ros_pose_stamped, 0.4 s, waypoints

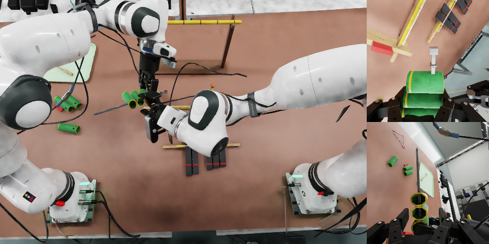R 264 167 319, 60 70 -38, 56 -3 83, 62. L 318 167 261, -64 21 -74, -73 -49 48, 64. Camera -90 16 1039, 36 1 -93, -3 -100 -2
right_pose: {position: {x: 0.2636, y: 0.1673, z: 0.3188}, orientation: {x: 0.459, y: 0.694, z: 0.550, w: 0.070}}
right_gripper: {position: 0.0617}
left_pose: {position: {x: 0.3184, y: 0.1669, z: 0.2614}, orientation: {x: 0.788, y: -0.499, z: -0.349, w: 0.086}}
left_gripper: {position: 0.0639}

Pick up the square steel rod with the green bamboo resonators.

right_pose: {position: {x: 0.2594, y: 0.1643, z: 0.3100}, orientation: {x: 0.453, y: 0.705, z: 0.540, w: 0.072}}
right_gripper: {position: 0.0618}
left_pose: {position: {x: 0.3177, y: 0.1666, z: 0.2612}, orientation: {x: 0.788, y: -0.500, z: -0.349, w: 0.086}}
left_gripper: {position: 0.0233}
